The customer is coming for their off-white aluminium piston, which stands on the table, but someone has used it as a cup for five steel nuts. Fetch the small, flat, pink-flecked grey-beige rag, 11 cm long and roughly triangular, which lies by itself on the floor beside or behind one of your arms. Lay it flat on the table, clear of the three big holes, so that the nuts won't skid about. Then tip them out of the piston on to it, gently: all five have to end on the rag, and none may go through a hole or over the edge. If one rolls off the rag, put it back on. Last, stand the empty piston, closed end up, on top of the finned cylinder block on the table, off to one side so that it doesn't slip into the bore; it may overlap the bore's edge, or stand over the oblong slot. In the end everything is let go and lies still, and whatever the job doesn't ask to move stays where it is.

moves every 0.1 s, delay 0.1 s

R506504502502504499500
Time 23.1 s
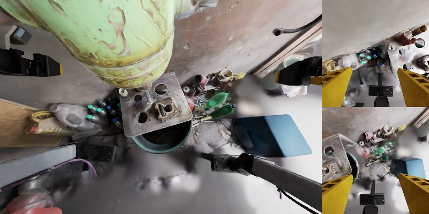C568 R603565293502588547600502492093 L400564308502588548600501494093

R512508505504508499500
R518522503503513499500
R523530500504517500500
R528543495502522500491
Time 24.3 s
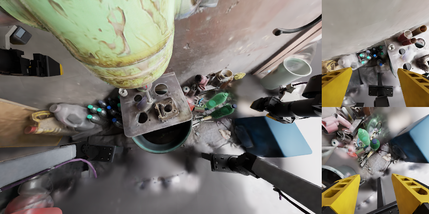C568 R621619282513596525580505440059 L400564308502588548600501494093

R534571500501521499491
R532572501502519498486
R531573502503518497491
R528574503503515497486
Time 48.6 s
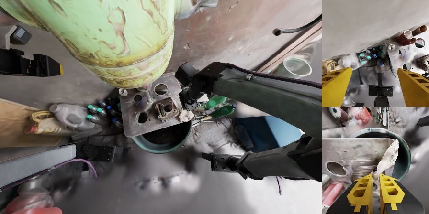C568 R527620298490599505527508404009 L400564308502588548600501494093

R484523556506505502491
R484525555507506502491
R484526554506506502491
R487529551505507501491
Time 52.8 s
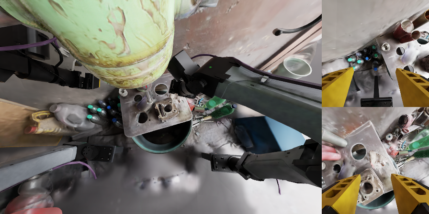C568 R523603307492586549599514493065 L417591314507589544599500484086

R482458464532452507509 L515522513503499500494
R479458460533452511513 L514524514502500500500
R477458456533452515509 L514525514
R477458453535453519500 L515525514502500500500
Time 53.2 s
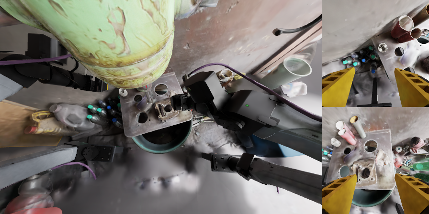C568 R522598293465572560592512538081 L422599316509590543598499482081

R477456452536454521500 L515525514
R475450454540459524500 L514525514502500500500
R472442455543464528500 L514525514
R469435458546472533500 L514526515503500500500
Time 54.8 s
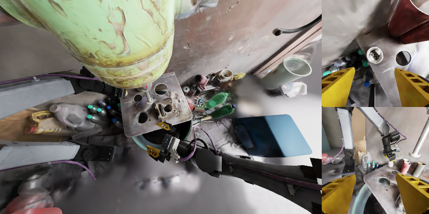C568 R489598255409500542541489590081 L432623322511591540597499477081

R499478492504497508500 L498505501
R499478493504497508500 L498504501
R499478493504497508500 L498504501
R499480494504497507500 L499502501
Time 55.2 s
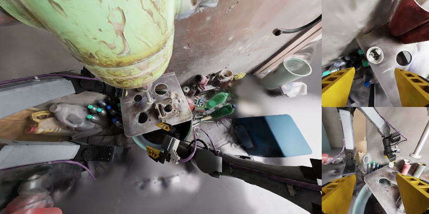C568 R488597254409498541541488590081 L432624322510591539597499477081

R499483495503498506500
R500487497502499504500
R500491497501499503500
R501495499
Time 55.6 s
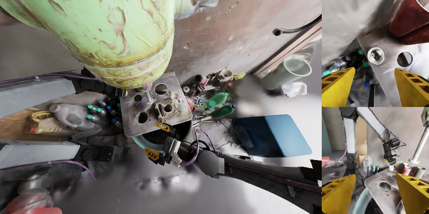C568 R488594254409494540541488590081 L431624323509591540598499479081

R501496500
R501497500
hold
hold
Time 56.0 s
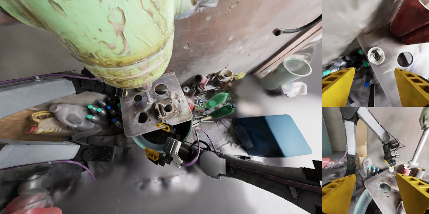C568 R488592254409492540541488590081 L431624323509591540598499479081

R500502500
R500503500
R500503500
R500503500
R500503500
R500503500
R500503500
R500503500
R500503500
R500503500
R500503500 L499503508502494501500
R500503500 L499505516505487502500
R500503500 L502511521505483501500
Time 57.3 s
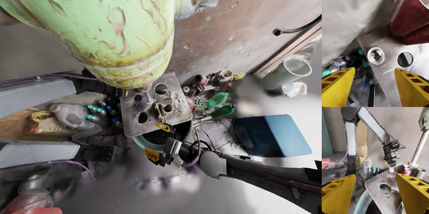C568 R488592253409492540541488591081 L432626323507591540598500482081

R500503500 L505512524506481500500
R500503501 L505515524505484498500
R500503500 L504515524505488497500
R500503500 L502511521504493497500
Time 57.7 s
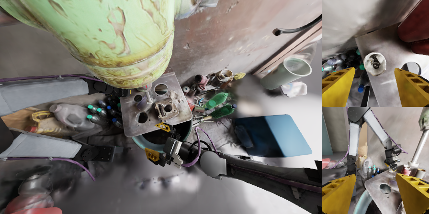C568 R488592253409492540541488591081 L433635326500592540600501495081

R500502500 L502509518503497498500
R500502500 L501504514503499499500
R500503500 L500502512502499499500
R500502500 L500497510
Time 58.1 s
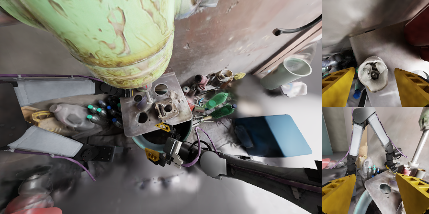C568 R488592253409492540541488591081 L434640328500592539600501497081

R500502500 L500494508
R500502500 L500493508502499499460
L500493508502499499460
L500493508502499499469
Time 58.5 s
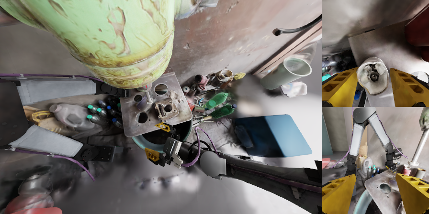C568 R488592253409492540540488591081 L434640328500592539600501497047

L500493508502499499483
L500493508502499499484
L501493507502499499484
L501493507
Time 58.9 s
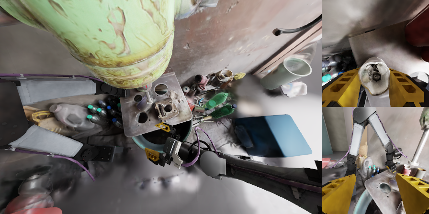C568 R488593253409492540540488591081 L434640328500592539600501497047

L501494506
L500497503
hold
hold
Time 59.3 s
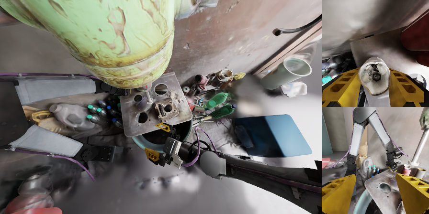C568 R488593253409492540540488591081 L434638330501591541600500497047

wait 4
L498496492497500501490
L496492485494500502490
L497480479491501501490
L499468475491501500490
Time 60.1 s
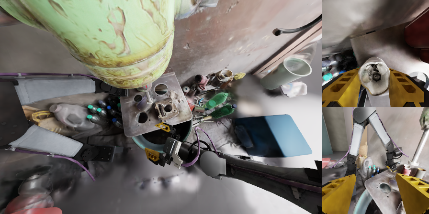C568 R488593253409492540540488591081 L433639327498594535600502498047

L506448468494502494490
L512435461496504489490
L519435450498506482490
L525442442498508477490
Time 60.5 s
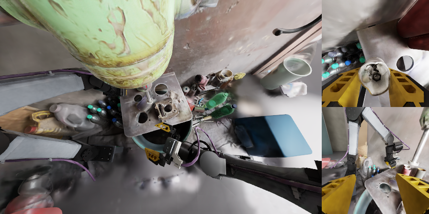C568 R488593253409492540540488591081 L434622319506594533600495497047

L527457431497509475490
L526471421494510476490
L526482417492510476490
L527483420492510476490
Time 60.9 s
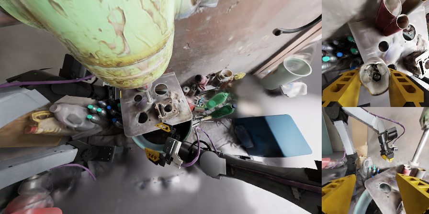C568 R488593253409492540540488591081 L440607301530589534595472489047

L532479430496510474490
L537476438499509473490
L544473448502509471490
L550470455503509469490
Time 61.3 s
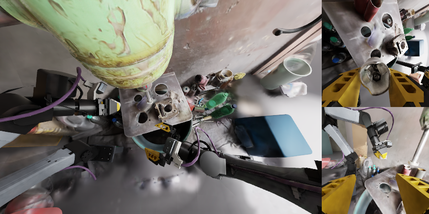C568 R488593253409492540540488591081 L449598282553579531585450481047

L556468464504509467490
L561465472505508465490
L557470475503507468490
L551474477501507471490
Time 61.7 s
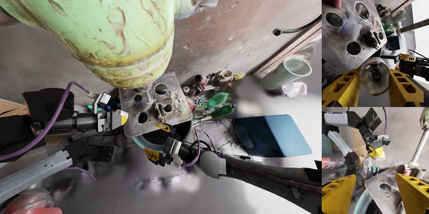C568 R488593253409492540540488591081 L465593268575562523566431472047

L539481482500505478490
L531486485500504483490
L521491488501503488490
L513497490501504492490
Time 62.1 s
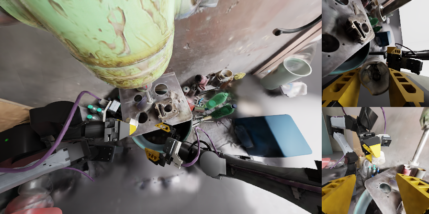C568 R488593253409492540540488591081 L474591260583553514555421472047

L508497495502502494490
L506496498503502494490
L506495499504502494490
L506494500504502494490
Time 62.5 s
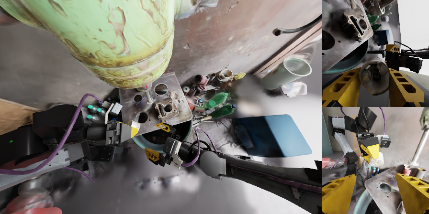C568 R488593253409492540540488591081 L474592259583554513555421474047

L506494500504501494490
L506494500504501494490
L506493500504501494490
L505491501504501494490
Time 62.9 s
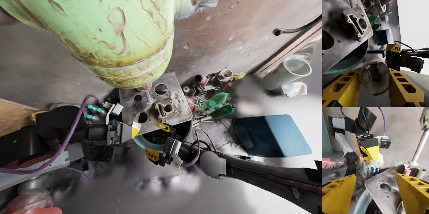C568 R488593253409492540540488591081 L475593259584553512554420473047

L504490502503500495490
L502492501502500497490
L501496500
hold
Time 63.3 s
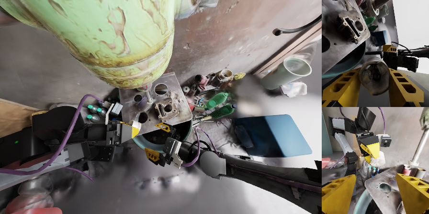C568 R488593253409492540540488591081 L476591259586549514550419470047

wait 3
R493504503499499498500
R486508505498498496500
R477505510498498496500
R470500514498498497500
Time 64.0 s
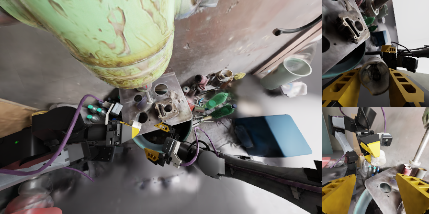C568 R486594253408495539539487591081 L476591259586549514551419470047

R468496518
R468495520499500500500
R472497516
R476498514499500500500
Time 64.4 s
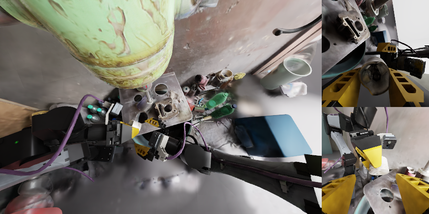C568 R476591258408494539540487591081 L476591259586549514551419470047

R483496511500500501486
R487494509500500502486
R492496508500500502492
R494497507
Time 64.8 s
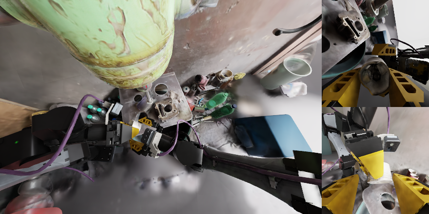C568 R473590260408493539540487591068 L476591259586549514551419470047

R495498507
R495497507
R495497507
R496498505
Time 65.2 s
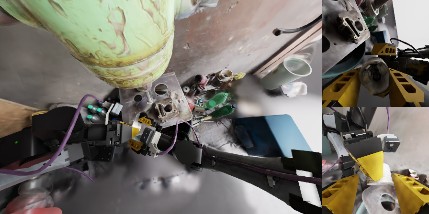C568 R472589261408492539540487591068 L476591259586549514551419471047

R498499502
hold
hold
hold
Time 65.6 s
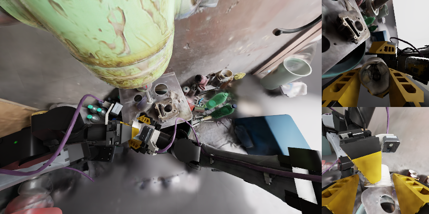C568 R472589261408492539540488591068 L476590259586549514551419471047

hold
R500499500500500500462
R500500500500500500462
R500500500500500500480
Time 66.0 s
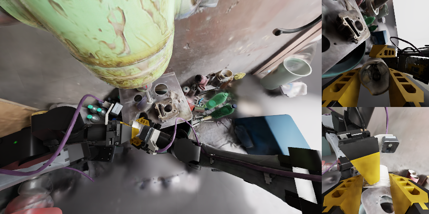C568 R472589262408492540540488591047 L476591259586549513551419471047

R500500498500500500483
R500500498500499500483
R500500498500500500483
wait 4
L500500501501500499532
L500500501501500499532
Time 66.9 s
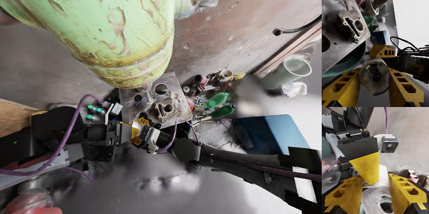C568 R472589262408492540540488591047 L476591259586549514551419471056

L500500501501500499522
hold
L500502500
L500503499
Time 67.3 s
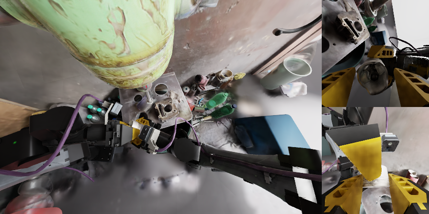C568 R472590262408493540540488591047 L476590259587548514550419470078

R504495499500500502490 L488506492497503504500
R507491498501500504490 L477509484494505507500
R516491494501499505490 L468506479493507508500
R524491492501499507490 L465502477492508508500
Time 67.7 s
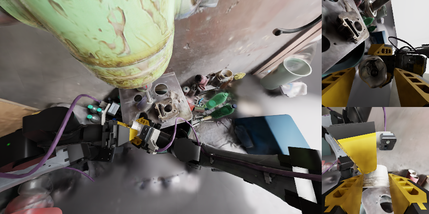C568 R473591262408493540540488591047 L472589258587548513550418471078

R536494484501494506490 L466496479494507506500
R544490477501489507490 L468493480495507504500
R556493478498482504490 L474494485497505503500
R562498483495478501490 L480494490499503502500
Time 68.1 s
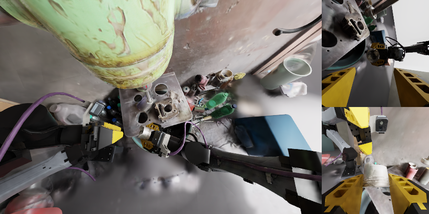C568 R485599256405500532532488594047 L463582257588546514548418470078

R568500495493477500490 L488498494500502503500
R568504496491475498490 L493502498499501503500
R566506500492475497490 L496504498499501503500
R565507503493475497490 L497505496498502503500
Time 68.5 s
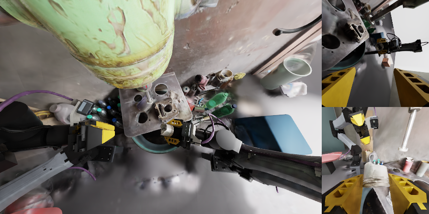C568 R509599263402503522522495598047 L460580258588545517548418469078

R563511513493480497490 L498505494497502503500
R562517520492484497490 L498506494497502503500
R555527532491490496490 L497506495497502503500
R547535546490495496490 L497506496497502503500
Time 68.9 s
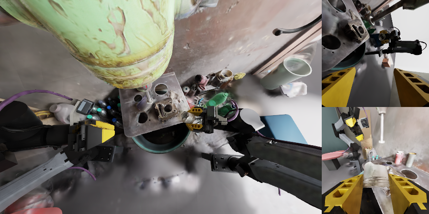C568 R531604277402507519519503598047 L460580258588545516548418469078

R533542556492498494490 L498505495498502503500
R523548559494500492490 L499504496498502502500
R512546550497498492490 L500503497
R507543542499497493490 L500502499
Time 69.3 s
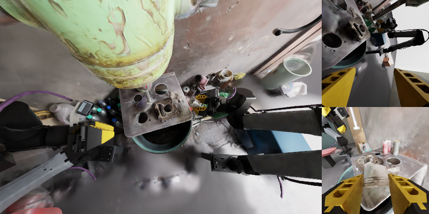C568 R541617301404516523524507597047 L459581257587547515550419470078

R505533530500496495490
R504526524502497496490
R503514516503497497490
R502507512504498499490
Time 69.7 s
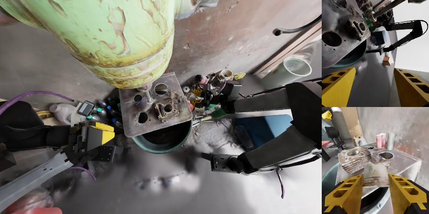C568 R542625312405520522523502597047 L460581256587548514550419470078

R502504505
R502504500
R503503498
R503502498
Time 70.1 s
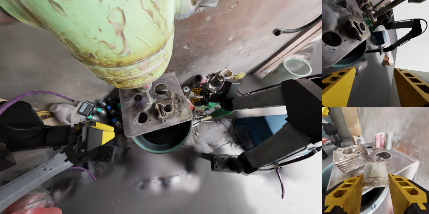C568 R542625313405520522522500597047 L460581256587548514550419470078

R503502498
R502502498
R502502498
R501501497
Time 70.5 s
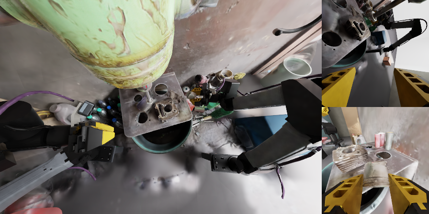C568 R542626314405520522523499597047 L460581256587548514550419470078

R500500497
R500499497
R499499497
R499499498
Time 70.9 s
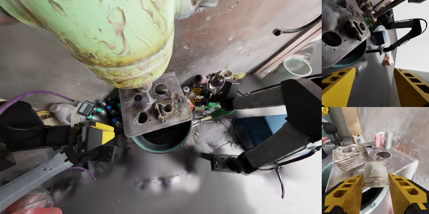C568 R542626313405520522522500598047 L460581256587548514550419470078

hold
hold
hold
hold
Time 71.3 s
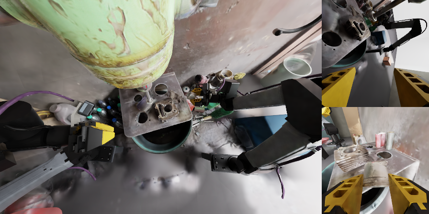C568 R542626313404520521521500598047 L460581256587548514550419470078

R495508502495502493490
R490516504490504487490
R482519506490504482490
R475519505491503478490
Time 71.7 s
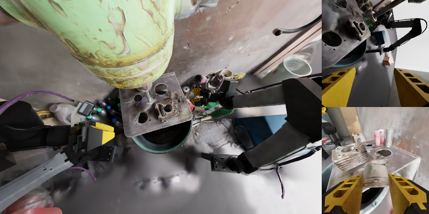C568 R541629315406527521523506597047 L460581256587548514550419470078

R473516503493501476490
R476513503494500475490
R482508503497499475490
R486504502499498476490
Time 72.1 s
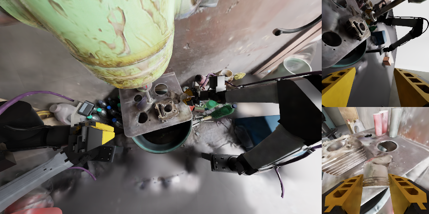C568 R531633316413547515522510597047 L460581256587548514550419470078

R490500501501498479490
R493497501503498483490
R498497500503499485490
R500497500503499486490
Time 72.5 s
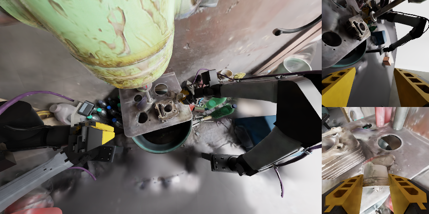C568 R528635317421561511520508598047 L460581256587548514550419470078

R502498499501499484490
R503500497500500481490
R503501497500500479490
R504501496500500479490
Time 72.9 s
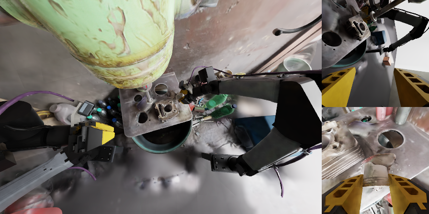C568 R527635317428569509520507598047 L460581256587548514550419470078

R504501496500500479490
R505501496499500480490
R505501496499500481490
R504501497499499482490
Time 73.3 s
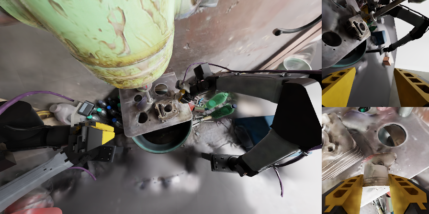C568 R527634317439579508520506598047 L460581256587548514550419470078

R504501496499499483490
R504503495499499483490
R506507494498500483490
R507508494497500483490
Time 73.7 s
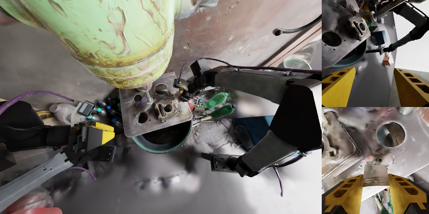C568 R526631318448585507520504598047 L460581256587548514550419470078

R508507494497500483490
R508506494497500483490
R508505494497500482490
R507506494497500482490
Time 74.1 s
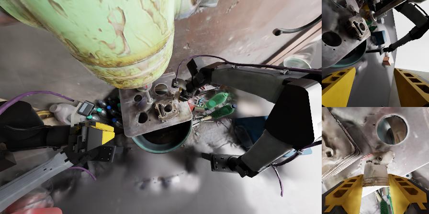C568 R526631318457590506520503598047 L460581256587548514550419470078

R508506493497500482490
R510507491496500482490
R511505491496501481490
R510503491496501481490
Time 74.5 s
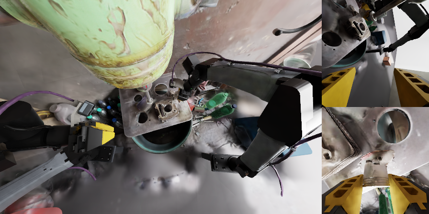C568 R526631318467594503518503598047 L460581256587548514550419470078

R509501492497501481490
R509500491497501481490
R506500493497501482490
R505500494497501483490
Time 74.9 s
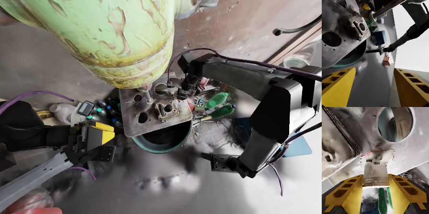C568 R525629318477597502518503598047 L460581256587548514550419470078

R504498496498501487490
R505496496499500490490
R505493496500500494490
R504492497500500496490
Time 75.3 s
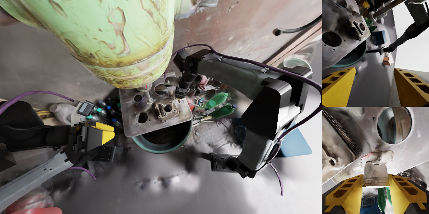C568 R523627319480598501518502598047 L460581256587548514550419470078

R503487501502502501490
R502480506505504506490
R511477505507510508490
R524474505508517509490
